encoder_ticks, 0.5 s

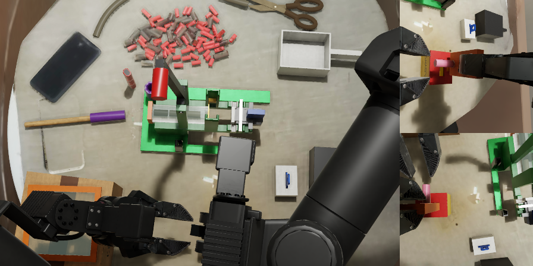R joints -88 -24 122 -152 -158 -63 -74, 184 -46 160, 5 -2 -100, -34 -94 0, 14. L joints -8 53 -45 -131 -1 27 -61, 201 22 119, -23 -68 -69, -95 32 0, 35. Camera 176 -3 1005, 20 -4 -98, -20 -98 0
1051,1770,3436,314,253,1334,1208,14,1957,2648,1531,554,2033,2351,1359,35

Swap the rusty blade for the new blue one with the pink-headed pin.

1054,1795,3455,313,245,1306,1231,0,1948,2633,1509,561,2009,2354,1356,34
